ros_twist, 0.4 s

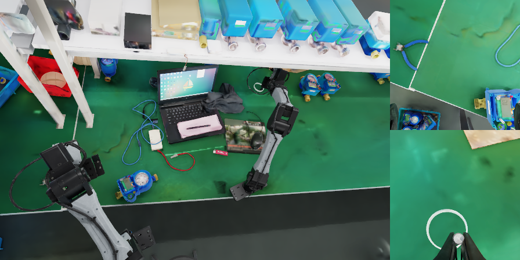R 500 -736 115, 61 -51 -61, -65 -76 0, 8. L 275 358 325, 49 2 -87, 2 -100 -1, 98. Camera -47 223 1095, 36 -34 -87, -43 -89 17

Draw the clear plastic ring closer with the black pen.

right_twist: {linear: {x: -0.147, y: 0.001, z: 0.005}, angular: {x: 0.27, y: 0.27, z: -0.16}}
right_gripper: {position: 0.002}
left_twist: {linear: {x: 0.000, y: 0.000, z: 0.000}, angular: {x: 0.00, y: 0.00, z: 0.00}}
left_gripper: {position: 0.098}
